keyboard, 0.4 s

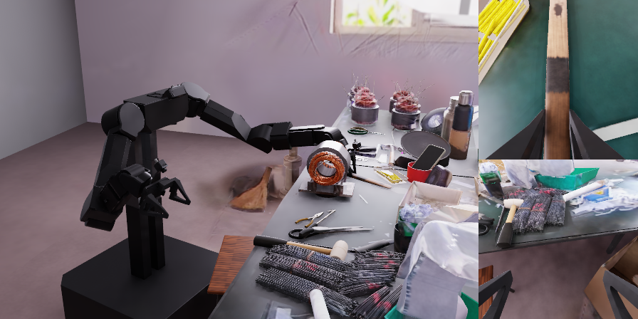R -179 633 1337, 80 38 -47, -51 0 -86, 99. L 456 774 1961, 46 80 -38, -72 9 -69, 25. Base. Camera 789, 0 34 94, 100 0 0

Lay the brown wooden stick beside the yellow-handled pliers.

L> a3 r1 w2 i1 j1 x25
